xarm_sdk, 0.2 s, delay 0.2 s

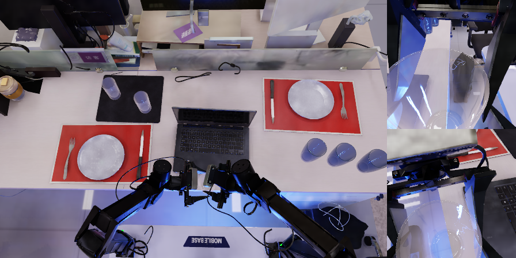R 221 -2 171, 18 78 -60, 98 -22 0, 61. L 220 3 141, 2 -97 -26, -100 -1 -1, 83. Camera 1 2 1209, 38 5 -92, 3 -100 -4
right.set_servo_cartesian([220.6, -2.0, 171.2, -180.0, -53.2, 77.4])
right.set_gripper_position(589)
left.set_servo_cartesian([219.8, 3.2, 140.9, -178.2, -74.9, -90.9])
left.set_gripper_position(810)

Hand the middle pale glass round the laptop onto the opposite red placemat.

right.set_servo_cartesian([217.4, -0.9, 173.5, -179.2, -53.8, 77.8])
right.set_gripper_position(451)
left.set_servo_cartesian([217.0, 4.1, 137.0, -181.9, -74.4, -87.8])
left.set_gripper_position(850)
